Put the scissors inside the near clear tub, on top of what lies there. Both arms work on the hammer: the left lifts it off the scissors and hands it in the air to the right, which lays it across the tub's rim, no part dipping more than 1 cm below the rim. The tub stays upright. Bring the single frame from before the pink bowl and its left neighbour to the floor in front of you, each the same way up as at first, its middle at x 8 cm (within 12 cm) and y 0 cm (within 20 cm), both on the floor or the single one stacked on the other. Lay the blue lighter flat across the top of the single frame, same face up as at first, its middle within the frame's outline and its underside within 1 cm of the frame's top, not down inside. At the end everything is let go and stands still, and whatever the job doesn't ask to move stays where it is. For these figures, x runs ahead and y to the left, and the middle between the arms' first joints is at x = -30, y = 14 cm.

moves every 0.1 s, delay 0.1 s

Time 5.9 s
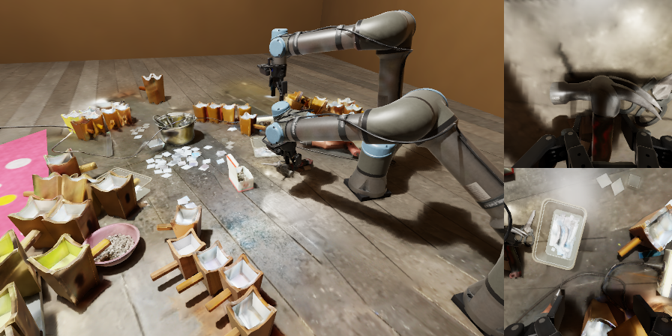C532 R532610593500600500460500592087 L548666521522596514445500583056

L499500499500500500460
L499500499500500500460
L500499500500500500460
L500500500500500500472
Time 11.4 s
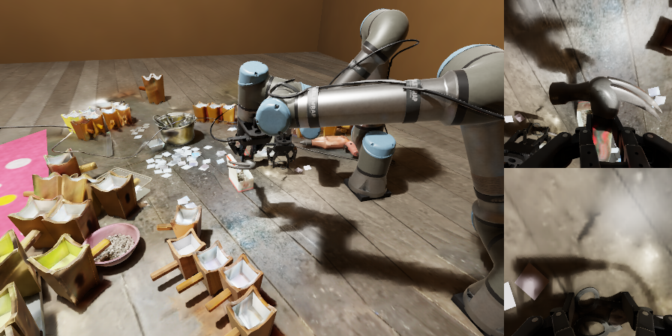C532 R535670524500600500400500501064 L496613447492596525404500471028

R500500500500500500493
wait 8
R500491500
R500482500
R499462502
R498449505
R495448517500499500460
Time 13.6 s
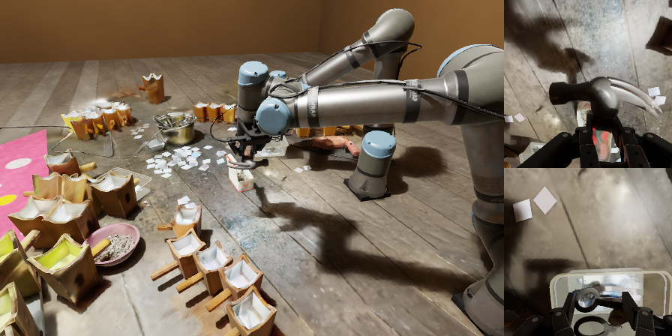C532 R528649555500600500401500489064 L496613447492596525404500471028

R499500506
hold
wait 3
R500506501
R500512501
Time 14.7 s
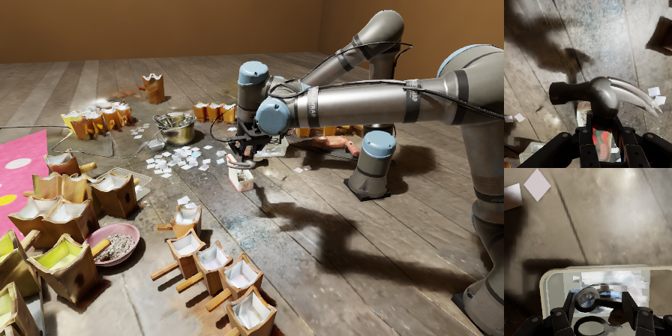C532 R528658556500600500401500489064 L496613447492596525404500471028

R500516500
R500511500
R500505500
R500503500
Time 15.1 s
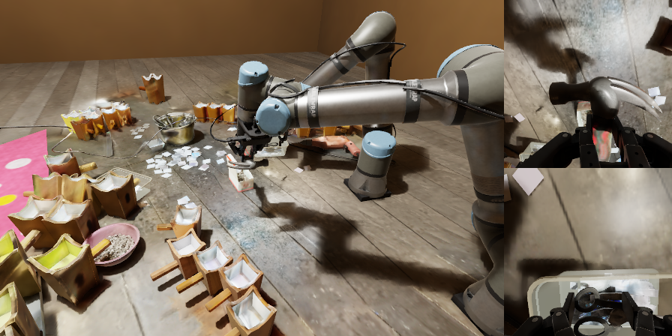C532 R528662556500600500401500489064 L496613447492596525404500471028

hold
hold
R500500500500500500514
R500499500500500500512
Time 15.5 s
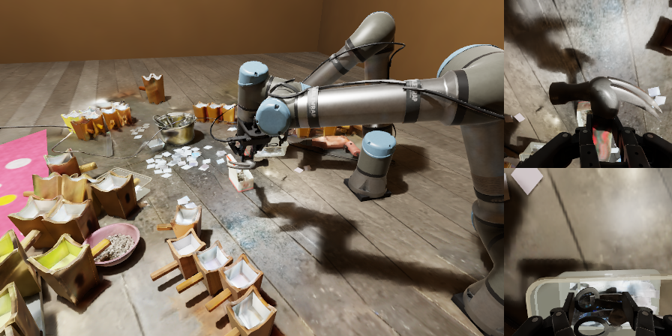C532 R528662556501600500401501489064 L496613447492596525404500471028

R500499500500500500512
R500499500500500500507
hold
hold
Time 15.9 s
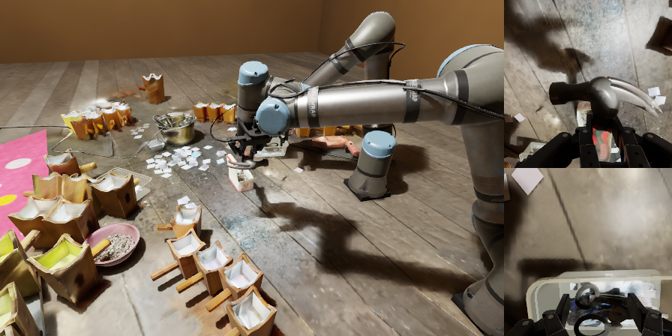C532 R528662556501600500401501489076 L496613447492596525404500471028

R500491500
R500483500
R497467495501506500480
R495457489501512500480
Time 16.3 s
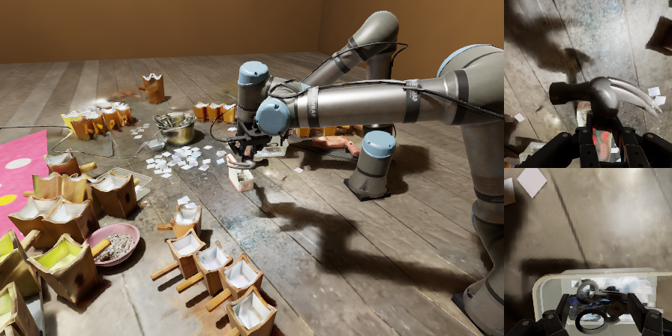C532 R528657556501600500400501491075 L496613447492596525404500471028

R489450474502526499481
R486451464503535498500
R481452454504545497500
R481452451505549497500
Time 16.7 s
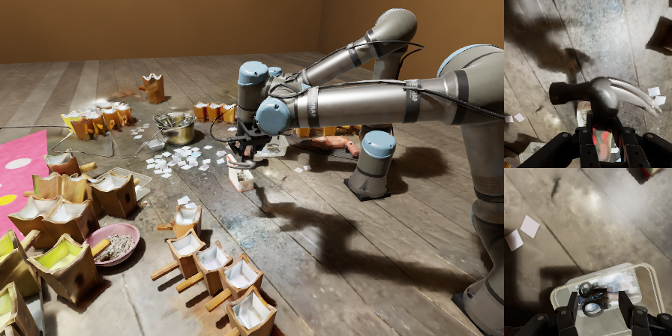C532 R523639545504600503405503531056 L496613447492596525404500471028

R480453448504551497500
R480454448505551497500
R479456447504551497500
R479458446504551496500
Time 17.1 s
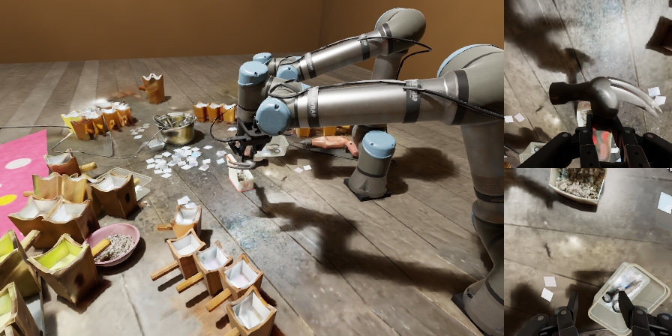C532 R516622526510599504443502582056 L496613447492596525404500471028

R479463444501551495500
R478469442500551493500
R478477439497551491500
R477482437496550490500
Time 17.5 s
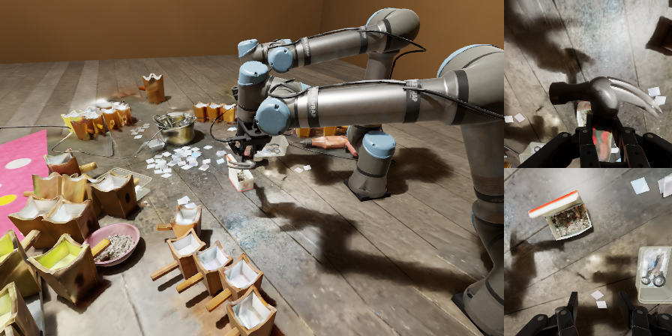C532 R508610505519598495506504600056 L496613447492596525404500471028

R476486436494550490500
R475486436494550490500
R476487436494550489500
R476487436494550489500
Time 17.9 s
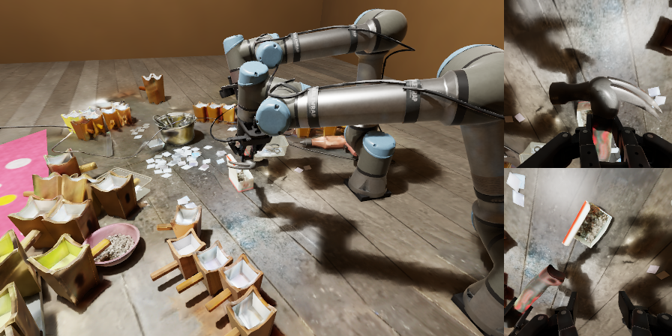C532 R500604482521594475565506576056 L496613447492596525404500471028

R478489443495544491500
R481490451495538493500
R488494467497525495500
R492495478497517496500
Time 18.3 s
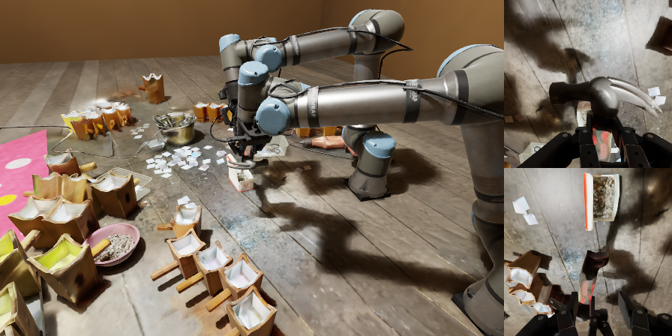C532 R493600464514590460594501535056 L496613447492596525404500471028

R497498490499507498500
R499499495499503499500
hold
hold
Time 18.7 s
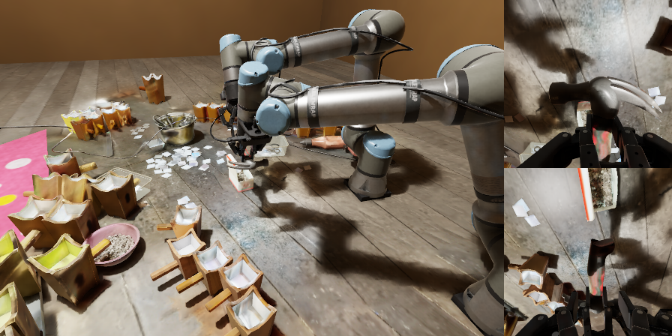C532 R492600461513590458596500529056 L496613447492596525404500471028

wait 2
R500504498
R501508496
R502519492
R504527488
R504530487
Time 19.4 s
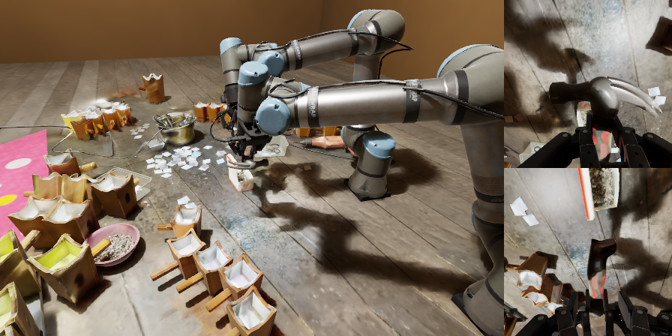C532 R492605459513590458596500529056 L496613447492596525404500471028

R504529487
R503523490
R503517492
R501509496
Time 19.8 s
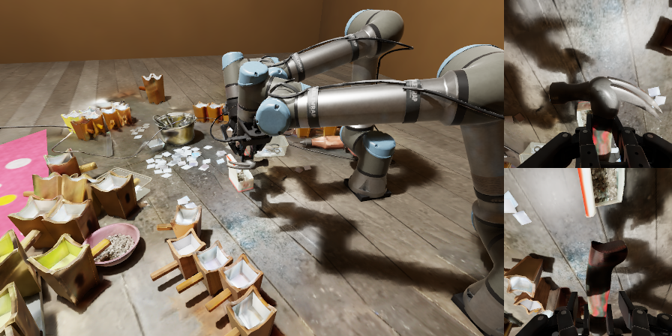C532 R494613455513590458596500529056 L496613447492596525404500471028

R500506498
R500502499500501500460
R500501499500501500460
R500500499500500500460
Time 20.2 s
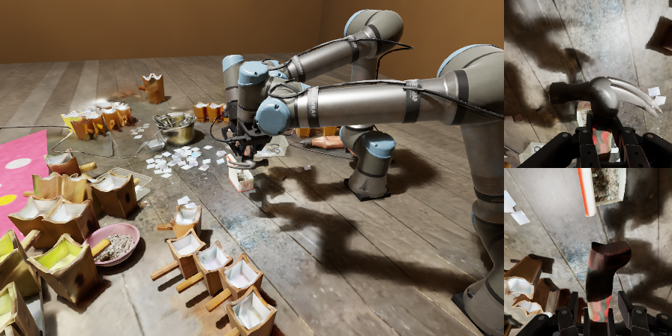C532 R494614455512590458596500528039 L496613447492596525404500471028

R500500500500500500461
R500500500500500500470
R500500500500500500469
R500500500500500500469
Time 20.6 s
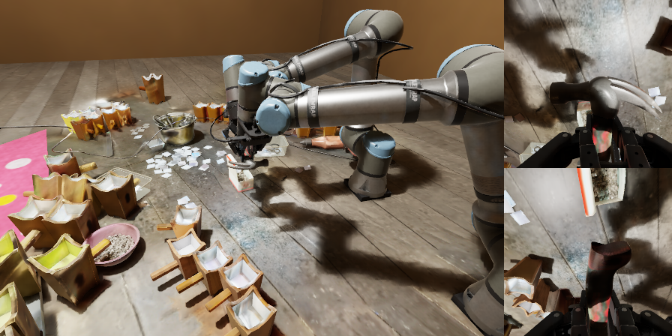C532 R494614455513590458596500529030 L496613447492596525404500471028

hold
L500499500500500500526
L500498500500500500526
L500493498500500500526
L501488497500500500520
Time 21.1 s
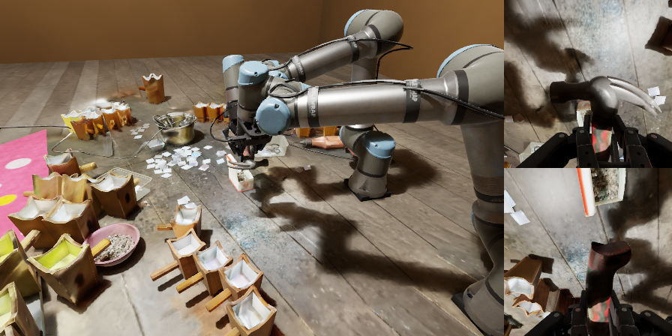C532 R494614455513590458596500529030 L496613447492596525404500471048

L499478490499501500506
L496471485499502501500
R502501506 L482479474496504502484
R503502513 L472491468494506502484
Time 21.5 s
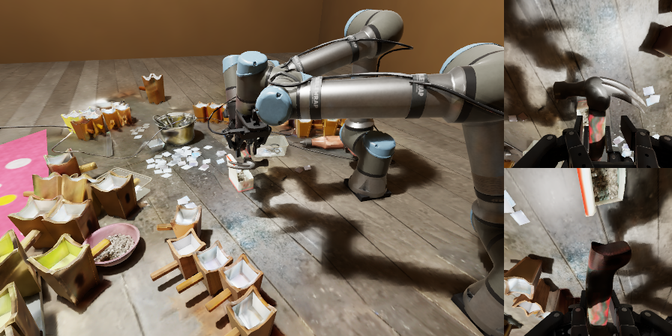C532 R494615455513590458596500529030 L494605443492597524404499473054

R508505532 L457507459491509502484
R511506546 L450517454490511502500
R516509563 L444523451489512503500
R517510569 L445524451489512503500
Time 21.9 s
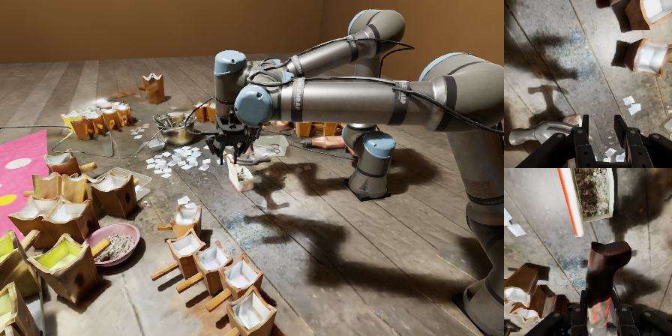C532 R497617470513590458596500529030 L477609427491599513401493486038

R519511574 L451527455490511503500
R519511573 L456529459491510503500
R519511573 L467535470493508502500
R519512574 L474538477495506501500
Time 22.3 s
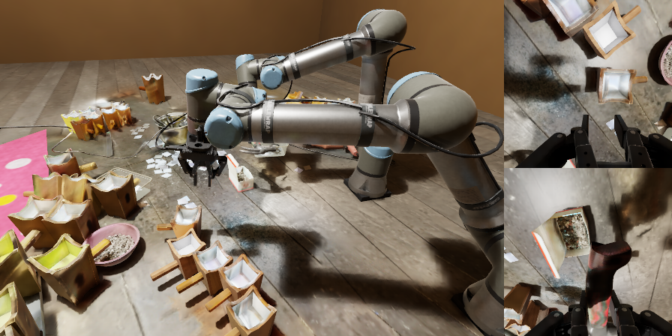C532 R504621497513590458596500529030 L460619412488599503401488501038

R518511574 L487538488497503500500
R518512574 L494534493
R518512573 L500523499
R518512574 L500515500
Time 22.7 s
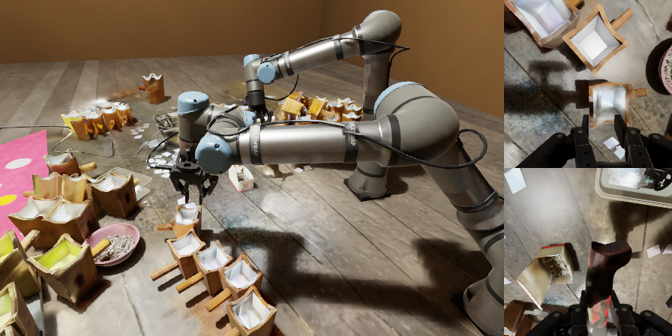C532 R511625524513590458596500529030 L457631409488599501401488503038

R517513571 L500506500
R516515568 L501504500
R515520559
R514524552
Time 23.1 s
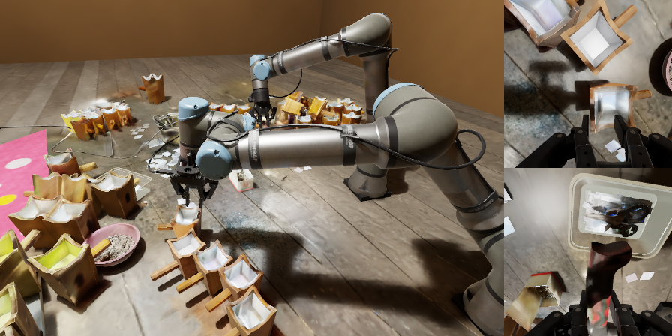C532 R517630548512590458596500529030 L457632409488599501401488503038

R511529541
R508531534
R505527524
R504522518
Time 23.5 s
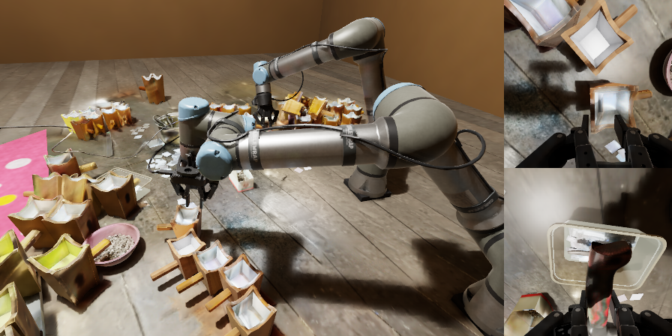C532 R520641561513590458596500529030 L457633409488599501401488503038

R502512510
R501507505
R500502501
hold
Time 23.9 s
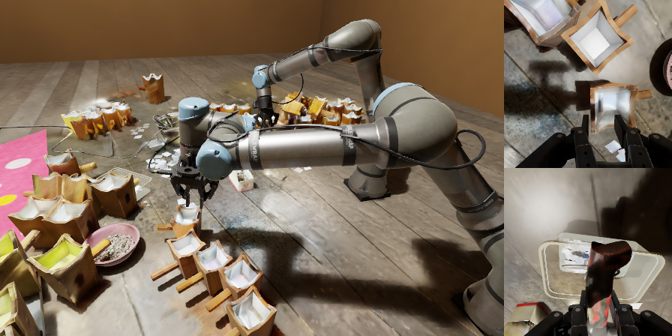C532 R521644564513590458596500529030 L457633409488599501401488503038

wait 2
R500507501 L500505500
R500513501 L500509499
R501517501 L500521499
R501517500 L501531499
R501513500 L501533499
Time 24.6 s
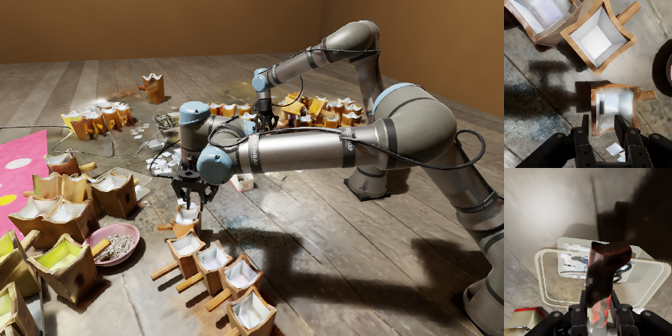C532 R521649564513590458596500529030 L457639409488599501401488504038

R500509500 L501529499
R500503500 L500520499
L500515499
L499507499
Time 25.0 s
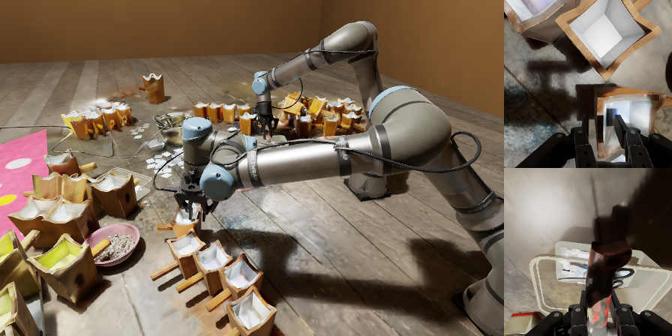C532 R521651564513590458596500529030 L457646409488599501401488504038

L499505499
R500500499500501500523 L499501499500500500462
R500499500500501500523 L499500499500500500462
R500499500500500500523 L499500499500500500462
